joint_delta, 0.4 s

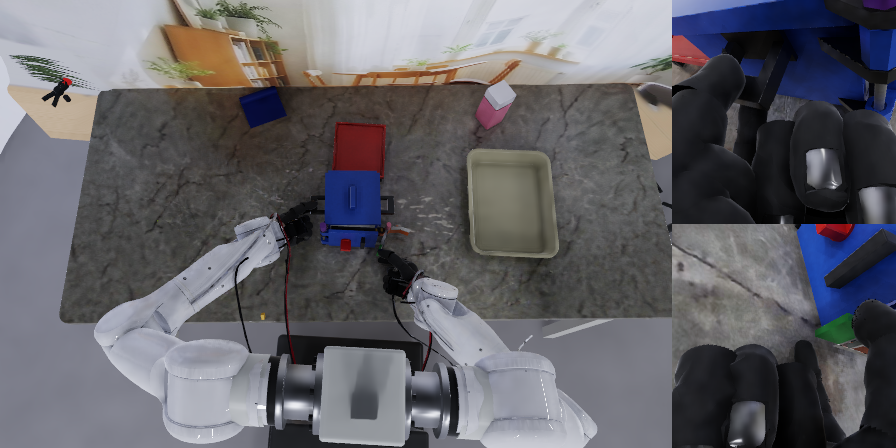R joints -101 -57 53 -111 71 25 -46, 340 -61 44, 75 65 -11, 6 9 99, 40, tips -17 -117 215, -6 -162 204, -25 -123 111, 3 -113 108, 6 -116 93. L joints 67 -43 -34 -99 -108 15 44, 466 119 83, 88 -47 2, 0 -3 -100, 9, tips 24 145 192, 31 157 180, -4 137 98, 19 125 96, 23 129 78. Camera -14 32 1277, 34 2 -94, 4 -100 0

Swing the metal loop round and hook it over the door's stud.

R453533509443502489489503t500500500i500500500 L500500500500500500500491t500500500m500500500l500500500
